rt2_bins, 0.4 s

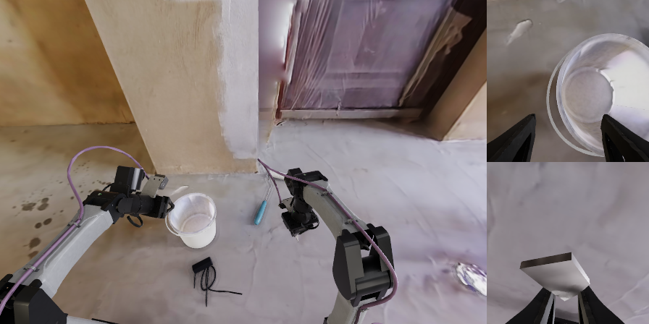R 300 -236 136, -10 2 -99, 33 -94 -5, 18. L 370 211 208, 50 -29 -81, -32 -94 14, 54. Camera -74 -69 878, 69 1 -72, -1 -100 -2

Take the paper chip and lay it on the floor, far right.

0 134 102 81 115 151 129 218 128 127 128 127 129 128 101
